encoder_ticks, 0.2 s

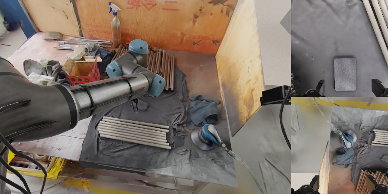R joints 46 -127 110 -94 -70 -42, 375 -356 424, 48 2 -88, -4 100 0, 88. L joints 57 -55 82 -117 -90 -98, 653 44 75, 0 0 -100, -91 41 0, 87. Camera 78 -43 754, 65 7 -76, 10 -99 0
2567,603,3298,979,1256,1566,88,2701,1417,2985,720,1026,928,87

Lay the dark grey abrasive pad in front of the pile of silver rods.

2567,603,3298,979,1256,1566,88,2702,1415,2981,723,1026,929,87
